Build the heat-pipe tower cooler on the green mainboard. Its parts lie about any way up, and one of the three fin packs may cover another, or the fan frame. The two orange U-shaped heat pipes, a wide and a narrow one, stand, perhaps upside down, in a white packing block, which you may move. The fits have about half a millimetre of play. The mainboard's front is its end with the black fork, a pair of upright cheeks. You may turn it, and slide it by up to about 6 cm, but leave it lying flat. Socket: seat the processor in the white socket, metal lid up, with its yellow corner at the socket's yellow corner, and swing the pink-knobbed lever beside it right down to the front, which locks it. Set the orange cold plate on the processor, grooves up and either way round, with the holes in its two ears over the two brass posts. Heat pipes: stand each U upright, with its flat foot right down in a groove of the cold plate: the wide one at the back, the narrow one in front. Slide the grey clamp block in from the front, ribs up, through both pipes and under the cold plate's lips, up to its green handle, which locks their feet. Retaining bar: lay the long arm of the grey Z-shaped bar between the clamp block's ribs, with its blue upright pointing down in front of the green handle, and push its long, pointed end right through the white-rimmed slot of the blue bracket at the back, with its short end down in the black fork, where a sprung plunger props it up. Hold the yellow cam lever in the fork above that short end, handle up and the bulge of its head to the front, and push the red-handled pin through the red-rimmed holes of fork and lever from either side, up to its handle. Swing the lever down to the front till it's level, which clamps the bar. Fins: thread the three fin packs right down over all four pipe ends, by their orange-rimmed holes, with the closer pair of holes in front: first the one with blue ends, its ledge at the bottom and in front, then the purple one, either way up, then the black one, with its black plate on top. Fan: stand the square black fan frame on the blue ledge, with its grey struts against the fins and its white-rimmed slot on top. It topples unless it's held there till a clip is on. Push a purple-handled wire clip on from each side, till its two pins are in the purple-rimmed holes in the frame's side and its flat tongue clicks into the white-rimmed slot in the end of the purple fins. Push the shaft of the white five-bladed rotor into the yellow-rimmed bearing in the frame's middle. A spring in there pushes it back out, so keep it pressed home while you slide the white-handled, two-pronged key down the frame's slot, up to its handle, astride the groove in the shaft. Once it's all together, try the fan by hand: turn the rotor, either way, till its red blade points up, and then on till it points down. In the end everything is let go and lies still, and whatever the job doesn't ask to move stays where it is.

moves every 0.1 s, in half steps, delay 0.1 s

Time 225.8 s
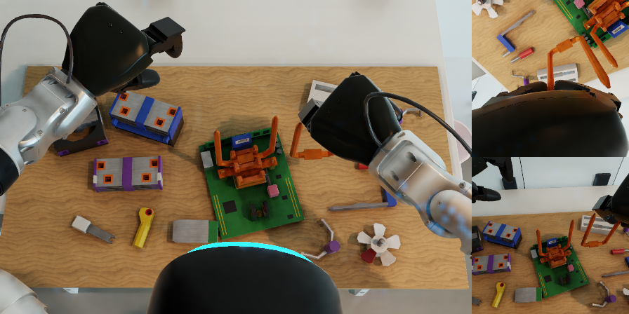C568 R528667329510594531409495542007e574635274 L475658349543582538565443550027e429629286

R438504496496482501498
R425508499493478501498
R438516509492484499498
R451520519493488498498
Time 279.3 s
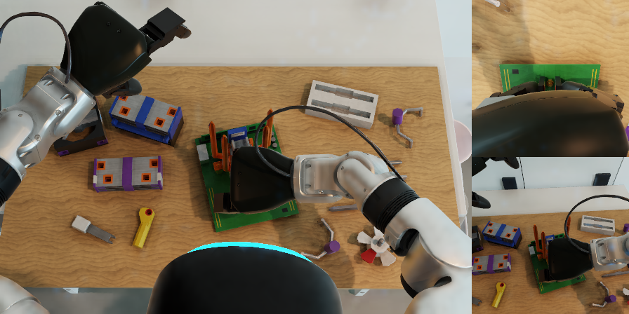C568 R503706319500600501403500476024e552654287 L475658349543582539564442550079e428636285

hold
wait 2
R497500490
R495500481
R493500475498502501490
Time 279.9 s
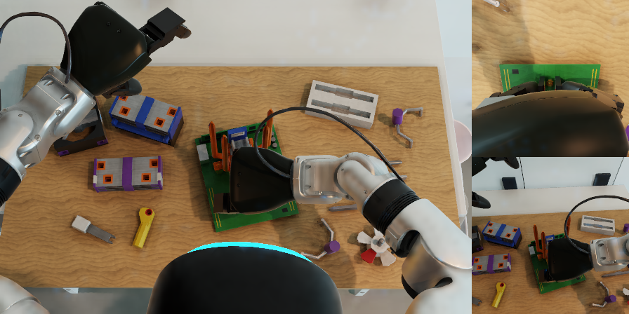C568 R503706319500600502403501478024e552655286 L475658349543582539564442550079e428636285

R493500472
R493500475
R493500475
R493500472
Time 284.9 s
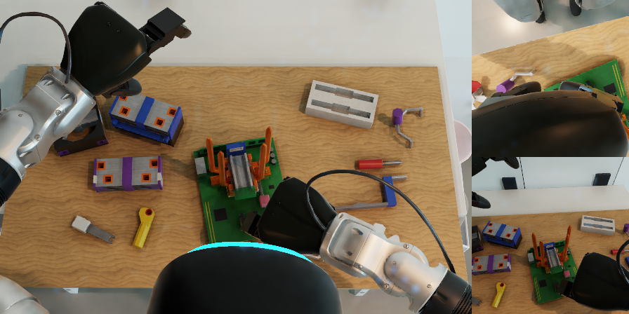C568 R515696303499600499405499530020e569659262 L475658349543582539564442550079e428636285

R542502498504546499500
R542504502504546499500
R542504505503546500500
R543504509502546499500
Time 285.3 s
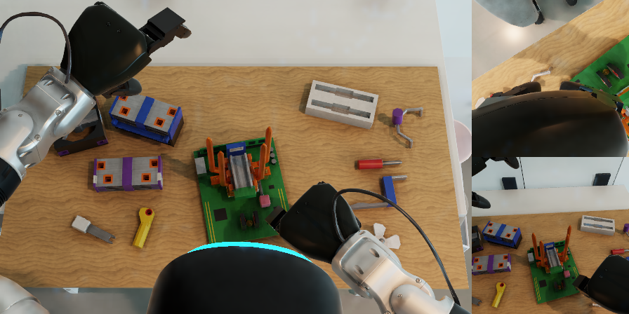C568 R522696303499600500415499553020e570660255 L475658349543582539564442550079e428636285

R540504509502544499500
R541506513502544499500
R541506513500546500500
R543508519500546500500
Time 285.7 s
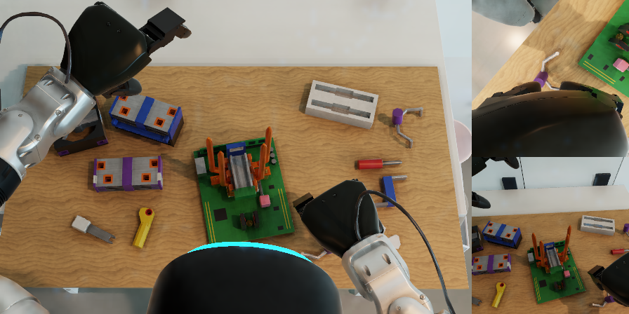C568 R530697306499600501436499576020e568663252 L475658349543582539564442550079e428636285

R546512522500546500500
R545512528499546498500
R546512532499548498500
R546512538500548497500
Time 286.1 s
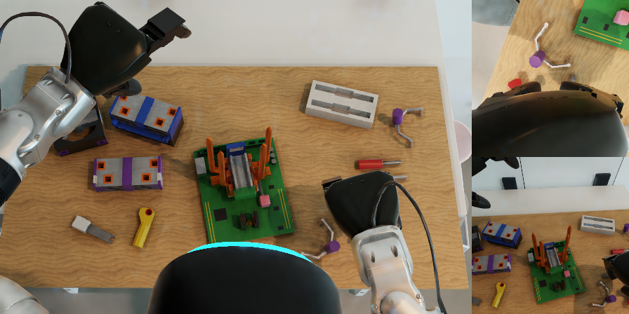C568 R537698312498600501460499591020e565666253 L475658349543582539564442550079e428636285

R548514538499546496500
R533510525499530496500
R527520517499522496500
R520526515500518497500
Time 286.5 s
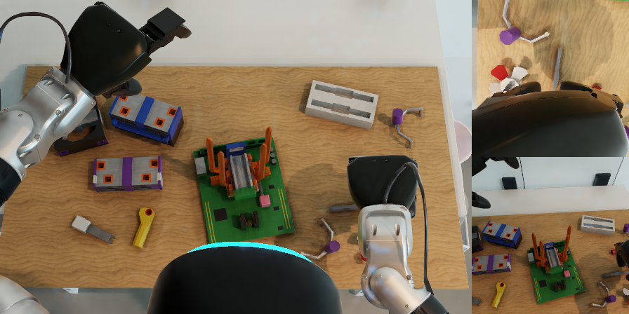C568 R543700318499600501480499598020e561669257 L475658349543582539564442550079e428636285

R518528516500518497500
R516524513500516497500
R512520508499512498500
R507520505499506498500
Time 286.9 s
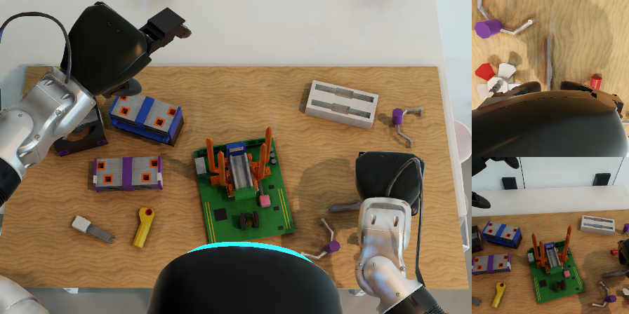C568 R546704321499600501491499600020e558670259 L475658349543582539564442550079e428636285

R503520500
R498520497
R495520497
R495520497
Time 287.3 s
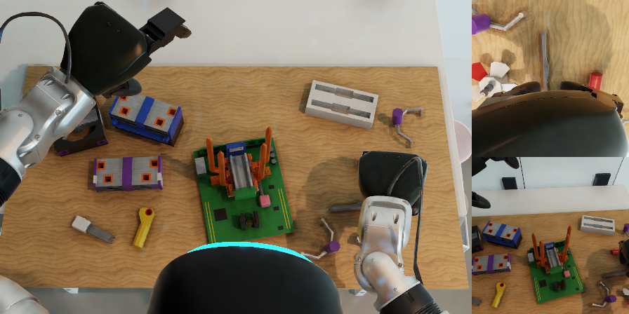C568 R547706322499600501493499600020e557671259 L475658349543582539564442550079e428636285

R496514495
R495510494
R495506494
R495506494
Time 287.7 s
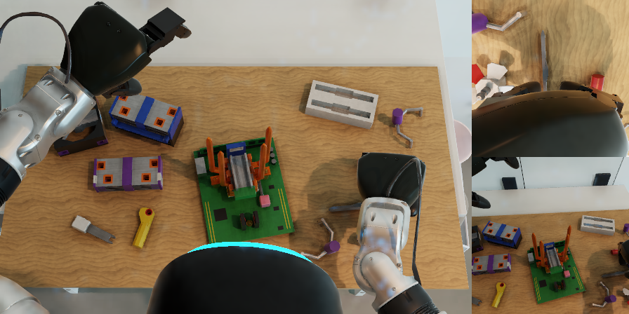C568 R547707322499600501493499600020e557671259 L475658349543582539564442550079e428636285

R493506495
R493506495
R496504495
R498502497
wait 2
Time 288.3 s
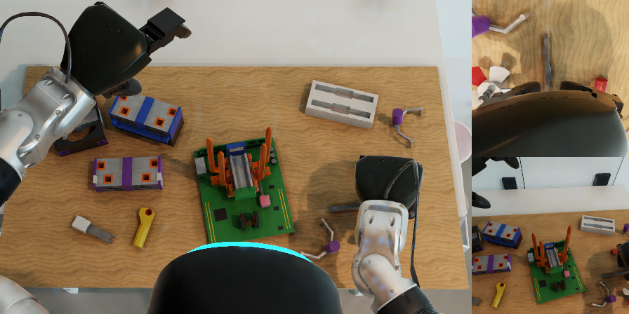C568 R547708321500600501492499600020e556671259 L475658349543582539564442550079e428636285

hold
R498506501
R497510502
R498516501
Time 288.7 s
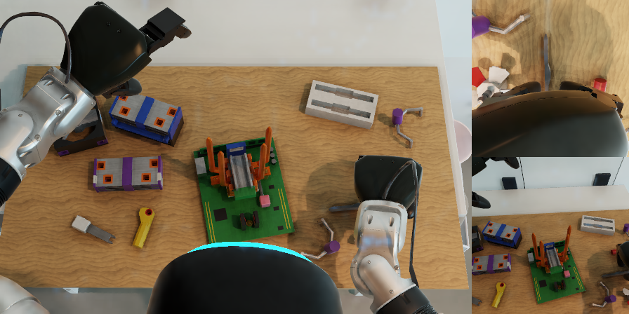C568 R546708321500600501492499600020e556671259 L475658349543582539564442550079e428636285

R500516500
R500512500500502500492
R500510500500502500492
R502506499498502501484
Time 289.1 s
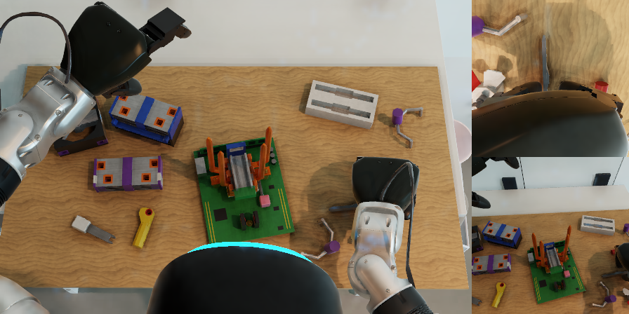C568 R546710322500600502492498600015e555672259 L475658349543582539564442550079e428636285

R502504499498500501487
R502502499498500501495
hold
hold
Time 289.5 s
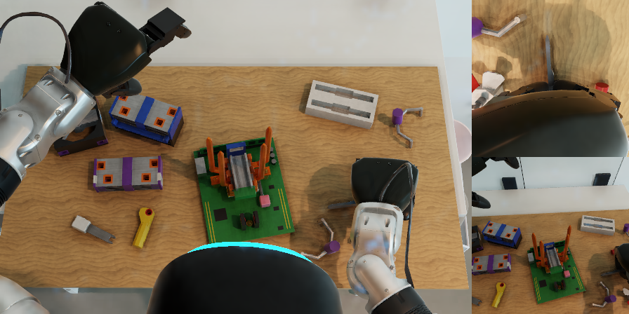C568 R546711322500600502492498600003e555672259 L475658349543582539564442550079e428636285

hold
hold
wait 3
R502488499
R502474499
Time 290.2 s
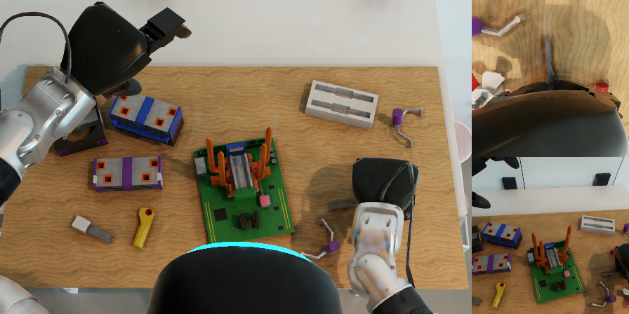C568 R546711321500600500492500600003e556671259 L475658349543582539564442550079e428636285

R496448498492492496500
R491428502487484490500
R487434500479476486500
R485454494472472487500
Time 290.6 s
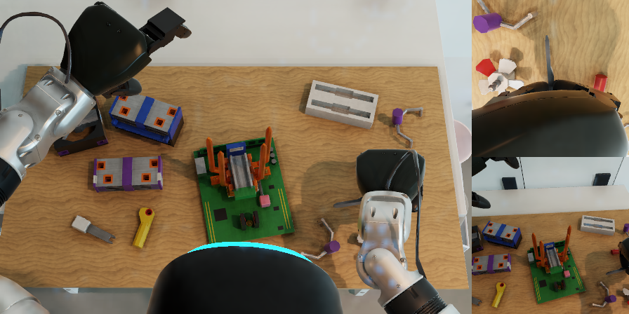C568 R546701320504599491486510598003e560668262 L475658349543582539564442550079e428636285

R488470492469472487500
R488478492467472488500
R487482493467472488500
R488482492467472488500
